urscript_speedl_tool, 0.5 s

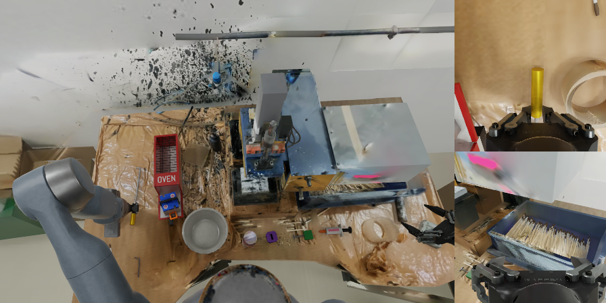R 580 920 275, -45 57 69, 85 3 53, 103. L -363 1171 371, 0 95 31, -100 0 0, 18. Camera 1187, 0 88 47, 100 -1 0

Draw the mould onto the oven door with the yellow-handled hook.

speedl(in_tool([0.000, 0.000, 0.000, 0.00, 0.00, 0.00]), a=5) # right
rq_move(0) # right
speedl(in_tool([-0.001, 0.000, 0.002, 0.00, 0.00, 0.01]), a=5) # left
rq_move(115) # left
